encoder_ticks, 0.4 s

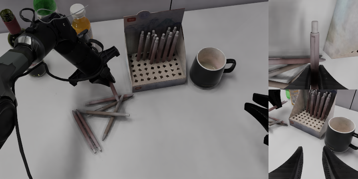R joints -41 70 -13 -96 -65 40, 244 -259 169, 74 57 -36, 61 -79 -1, 25. L joints -21 128 -101 -30 64 -20, 406 54 78, -7 -47 -88, 25 -86 44, 9. Camera 13 38 697, 49 -7 -87, -13 -99 0
1582,2845,1904,958,1307,2506,25,1808,3503,903,1703,2780,1818,9

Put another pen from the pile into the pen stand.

1582,2845,1904,958,1307,2506,25,1799,3466,905,1715,2799,1783,0
